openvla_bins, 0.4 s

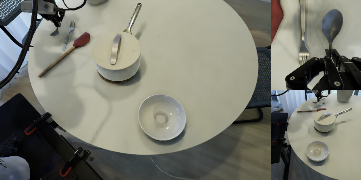R -397 -338 888, -1 44 90, -99 -9 4, 7. Camera 671, 0 -46 -89

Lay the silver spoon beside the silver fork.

128 131 137 128 128 128 0
